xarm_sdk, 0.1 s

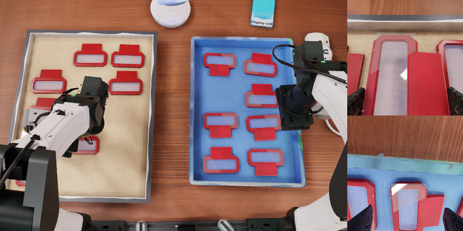R 289 -261 59, -2 2 -100, -100 -4 2, 64. L 246 341 71, 2 74 -67, 100 -5 -2, 70. Camera 35 22 888, 30 0 -95, -1 -100 -1
right.set_servo_cartesian([289.5, -260.9, 59.4, 179.0, 1.4, -87.6])
right.set_gripper_position(592)
left.set_servo_cartesian([245.6, 340.7, 71.3, -178.5, -47.6, 86.1])
left.set_gripper_position(652)

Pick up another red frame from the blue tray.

right.set_servo_cartesian([289.8, -260.9, 59.7, 179.1, 1.3, -87.6])
right.set_gripper_position(586)
left.set_servo_cartesian([244.7, 346.3, 72.7, -177.5, -50.5, 85.9])
left.set_gripper_position(509)
